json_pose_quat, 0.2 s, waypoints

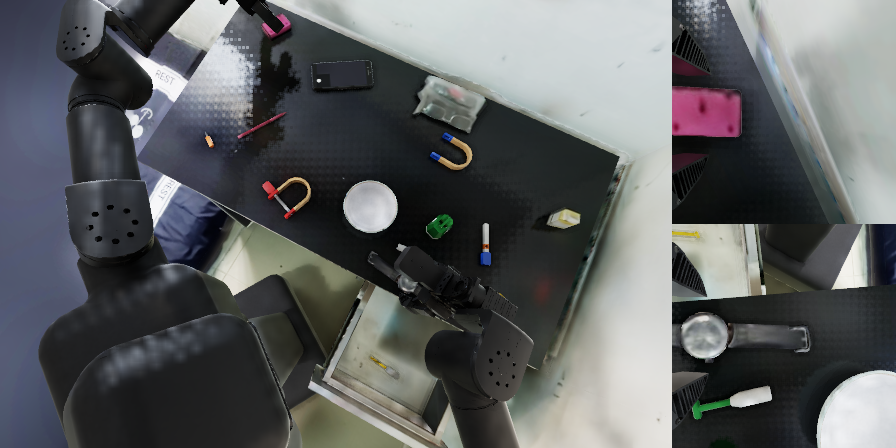R 391 -34 45, -13 26 -96, 90 44 -1, 61. L 436 723 46, 42 5 -91, 11 -99 0, 66. Camera 228 19 808, 11 19 -98, 87 -49 0
{"right": {"position": [0.391, -0.034, 0.045], "rotation": [0.127, -0.522, -0.840, -0.075], "gripper": 0.061}, "left": {"position": [0.436, 0.723, 0.046], "rotation": [0.012, -0.975, -0.055, -0.216], "gripper": 0.066}}

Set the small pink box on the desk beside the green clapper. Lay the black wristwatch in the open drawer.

{"right": {"position": [0.390, -0.032, 0.033], "rotation": [0.124, -0.525, -0.838, -0.078], "gripper": 0.062}, "left": {"position": [0.439, 0.723, 0.034], "rotation": [0.008, -0.975, -0.038, -0.217], "gripper": 0.067}}
